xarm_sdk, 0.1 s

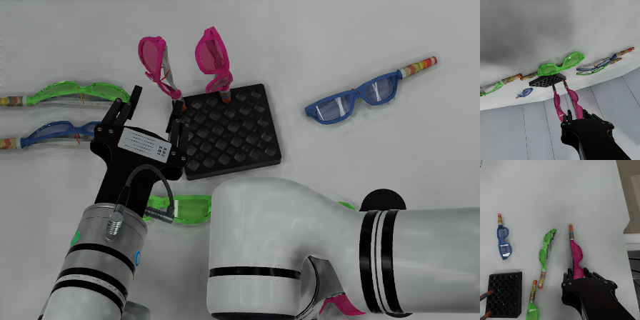R 293 -34 18, 15 -20 -97, -99 0 -16, 35. L 473 96 134, 92 -30 -27, 37 89 26, 35. Camera 105 61 788, 42 -6 -91, -13 -99 0
right.set_servo_cartesian([292.5, -33.5, 18.2, -170.9, -11.5, -92.1])
right.set_gripper_position(466)
left.set_servo_cartesian([472.6, 95.7, 134.4, 136.2, 68.3, 116.0])
left.set_gripper_position(465)

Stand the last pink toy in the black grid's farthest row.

right.set_servo_cartesian([291.2, -33.4, 16.2, -170.8, -11.5, -92.1])
right.set_gripper_position(354)
left.set_servo_cartesian([448.9, 114.7, 124.7, 132.2, 54.8, 107.9])
left.set_gripper_position(272)
